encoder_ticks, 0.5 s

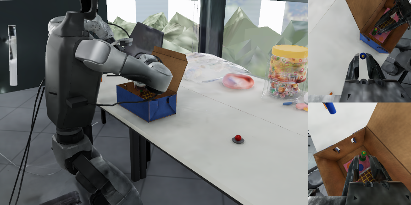R joints -67 -39 62 -19 84 46 -26, 272 55 64, 39 63 -67, 85 -53 0, 23. L joints -52 94 -33 -23 -69 56 -35, 264 174 126, 30 -43 -85, -81 -59 1, 14. Camera -351 -951 479, 52 77 -37, 83 -56 -1
1289,1605,2750,1826,3006,2569,1757,23,1456,3116,1673,1786,1267,2685,1651,14

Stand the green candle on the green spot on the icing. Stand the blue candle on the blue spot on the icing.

1250,1554,2700,1768,3117,2605,1707,26,1505,3142,1702,1759,1203,2626,1705,0
